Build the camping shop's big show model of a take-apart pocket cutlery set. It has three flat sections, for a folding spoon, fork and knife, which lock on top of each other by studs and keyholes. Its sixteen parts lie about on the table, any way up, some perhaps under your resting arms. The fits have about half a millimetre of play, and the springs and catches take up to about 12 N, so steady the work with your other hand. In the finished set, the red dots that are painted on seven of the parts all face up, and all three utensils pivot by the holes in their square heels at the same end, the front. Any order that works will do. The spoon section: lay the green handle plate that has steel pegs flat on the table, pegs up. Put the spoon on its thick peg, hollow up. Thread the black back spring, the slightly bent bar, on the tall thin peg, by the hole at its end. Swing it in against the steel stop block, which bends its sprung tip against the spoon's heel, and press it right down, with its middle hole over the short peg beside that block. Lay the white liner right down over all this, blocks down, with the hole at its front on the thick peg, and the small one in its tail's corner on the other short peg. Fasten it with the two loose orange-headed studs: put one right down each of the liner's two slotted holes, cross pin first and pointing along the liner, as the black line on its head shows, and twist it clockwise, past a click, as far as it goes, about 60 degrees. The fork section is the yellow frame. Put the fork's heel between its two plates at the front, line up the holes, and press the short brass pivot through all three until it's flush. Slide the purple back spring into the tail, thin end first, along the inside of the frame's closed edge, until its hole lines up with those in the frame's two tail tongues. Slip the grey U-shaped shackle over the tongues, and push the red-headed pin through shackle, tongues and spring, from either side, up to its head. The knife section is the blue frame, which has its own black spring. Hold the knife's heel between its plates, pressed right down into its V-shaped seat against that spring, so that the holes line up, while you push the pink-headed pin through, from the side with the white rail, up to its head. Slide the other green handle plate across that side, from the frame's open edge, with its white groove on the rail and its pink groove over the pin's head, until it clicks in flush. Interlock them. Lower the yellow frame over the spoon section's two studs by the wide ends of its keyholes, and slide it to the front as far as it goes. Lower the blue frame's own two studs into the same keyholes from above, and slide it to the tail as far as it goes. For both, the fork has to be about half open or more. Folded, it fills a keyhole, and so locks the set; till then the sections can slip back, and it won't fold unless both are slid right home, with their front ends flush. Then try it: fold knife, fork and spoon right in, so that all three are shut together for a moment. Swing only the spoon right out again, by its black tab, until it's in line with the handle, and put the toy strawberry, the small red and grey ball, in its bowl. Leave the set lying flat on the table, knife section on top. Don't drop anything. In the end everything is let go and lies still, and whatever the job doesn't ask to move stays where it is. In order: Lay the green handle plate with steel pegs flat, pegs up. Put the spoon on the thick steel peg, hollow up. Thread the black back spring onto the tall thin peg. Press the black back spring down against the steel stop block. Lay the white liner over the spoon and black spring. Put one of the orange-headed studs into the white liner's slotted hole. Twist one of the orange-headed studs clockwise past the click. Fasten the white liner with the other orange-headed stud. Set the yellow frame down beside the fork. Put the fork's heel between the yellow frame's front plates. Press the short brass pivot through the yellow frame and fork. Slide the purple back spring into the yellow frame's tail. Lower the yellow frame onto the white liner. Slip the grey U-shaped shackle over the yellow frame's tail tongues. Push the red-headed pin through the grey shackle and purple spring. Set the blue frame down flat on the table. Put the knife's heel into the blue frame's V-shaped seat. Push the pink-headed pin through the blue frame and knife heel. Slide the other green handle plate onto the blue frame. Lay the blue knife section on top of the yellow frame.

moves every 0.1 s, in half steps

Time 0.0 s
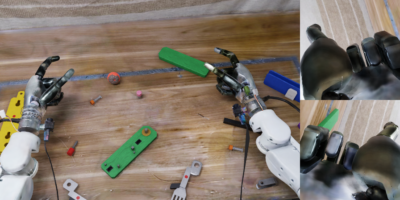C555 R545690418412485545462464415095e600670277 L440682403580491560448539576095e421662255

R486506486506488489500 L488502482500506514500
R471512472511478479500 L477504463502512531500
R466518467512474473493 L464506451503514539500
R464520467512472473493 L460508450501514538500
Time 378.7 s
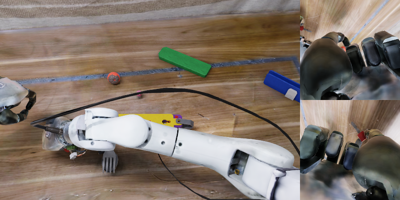C555 R441713355510596525593500463013e556654315 L418686371504598521517479596000e385586259

R503498504
R504500503
hold
R504500503
R504500503
R504500503
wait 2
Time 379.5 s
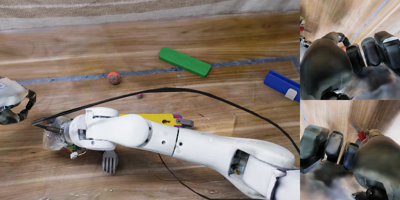C555 R442713355510596525593500463013e556654315 L418686371504598521517479596000e385586259

hold
hold
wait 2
R522480505493506509490
R541458509485512518490
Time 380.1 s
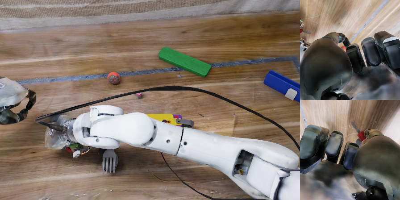C555 R445711355507598520592501461013e560655314 L418686371504598521517479596000e385586259

R542456518487514519490
R537452513485514520490
R541450507483514522490
R540458515488512517490
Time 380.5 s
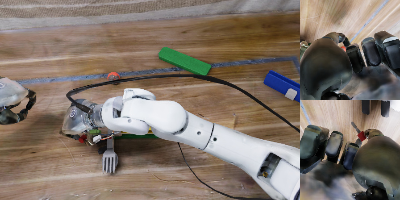C555 R454702358496599509587508451013e572657312 L418686371504598521517479596000e385586259

R539458513487512519490
R545456510483514524490
R542468516488514517490
R540466515487514519490
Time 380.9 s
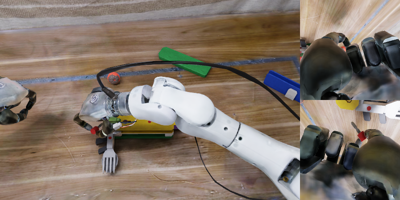C555 R462695360483599500581514443013e582659308 L418686371504598521517479596000e385586259

R547462510481514524490
R544478518488512517490
R534482517490512515490 L530506504499492496500
R533480506488512517490 L560510506497482492500
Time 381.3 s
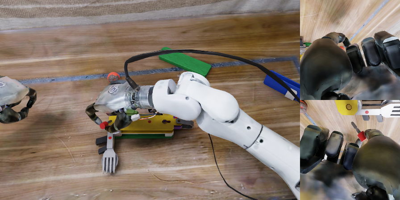C555 R470690362471595492574517435013e590660304 L420686372504598521511479597000e385586260

R545484514486514516490 L581516501495484491500
R543482514485514518490 L583516499495484491500
R545484514485514518490 L583516501495482491500
R547488514485514518490 L583516501495484491500
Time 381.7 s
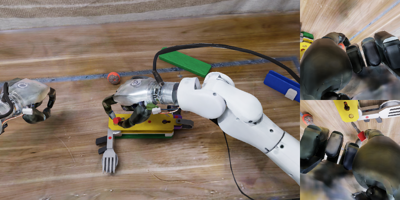C555 R478687364458590485565518426013e597661297 L434689373507598519496481598000e386587266

R545486514485514518490 L587516501495484491500
R547488514485514518490 L586516503495482491500
R545488514488512517490 L587514501495486491500
R547490514486512516490 L589514502497486492500
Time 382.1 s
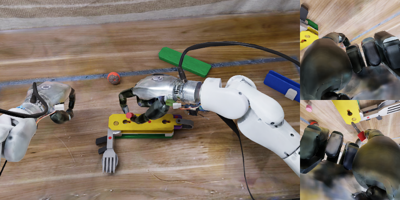C555 R486685366447583481558518420013e602662292 L446691375510598518482484597000e389589275

R547490514485514518490 L586514503497482492500
R546494516485514518490 L589514502495484491500
R547498514485514518490 L590512504497486490500
R548500516484514518490 L590512508497484490500
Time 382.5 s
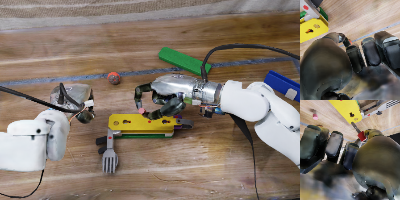C555 R495682368434571477547516413013e606663285 L461694376513598517466488593000e397597288

R549502514486514516490 L586514505497484490500
R548506516486514516490 L586512509497482490500
R549508514484514518490 L586512509497480490500
R547510514484514516490e516500474 L584510509497482490500
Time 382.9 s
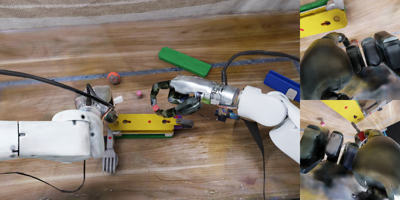C555 R504683371423560476537511408013e609664279 L475697377516597517452493588000e407608297

R547512514486514516490e514500474 L584510509497482490500
R549516512486514516490 L584512509495480489500
R547518512484514516490 L582512509495482489500
R549522514483516520490 L562528506497488492500
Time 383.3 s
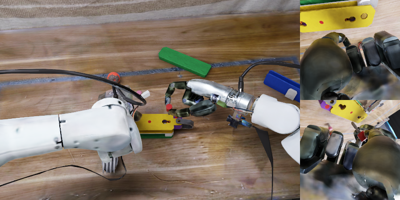C555 R513685373415547478527505404013e610664274 L489699379519597517442498581000e420620303

R549522514483516520490 L540538503499492494500
R541524511486512514490 L520540499498494498500
R523526507493506509490 L510524497
R511528506497504506490 L506510499
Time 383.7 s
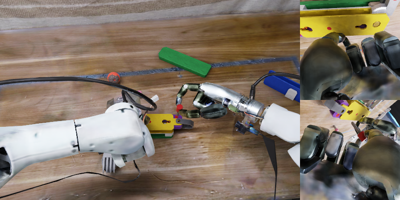C555 R520689375409538481521500402013e609666270 L493705379520597517439499579000e425626303

R506530503 L502504500
R502526500
R500522500498500502490 L500504500
R500518500 L500504500
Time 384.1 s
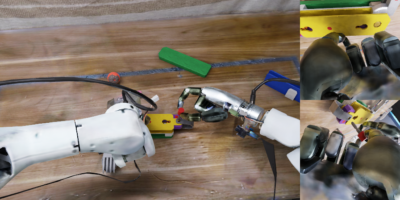C555 R521693375409537482520500402013e608667270 L493705379520596517439499579000e425626303

R498510500 L500508500
R496504499 L502512498
R496502499 L501514496
R496502499 L501514492e498498500
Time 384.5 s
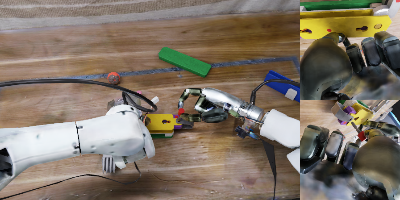C555 R521694375409537482520499402013e608667271 L493707379521596517439499579000e426626303

R496502499 L501508494
R496502499
R496502497
R496502497 L498504498
L498504498
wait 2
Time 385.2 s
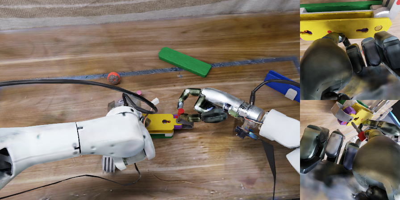C555 R521694375409536481520499402013e608667271 L493707379521596517439499579000e426626303

hold
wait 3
R500502500496502499490
R500504502496504497490
R500504502497504496490
